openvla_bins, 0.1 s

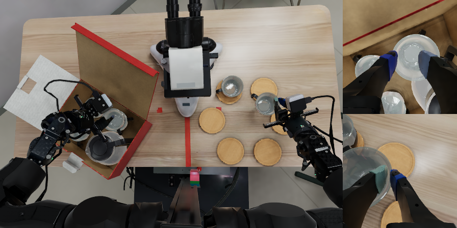R 346 -45 821, -18 -68 71, 95 -30 -4, 6. L -201 -2 814, 44 -17 88, 56 82 -13, 27. Camera 926, -7 -14 -99

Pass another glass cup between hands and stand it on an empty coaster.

131 125 128 130 128 132 0 126 128 129 128 128 126 68
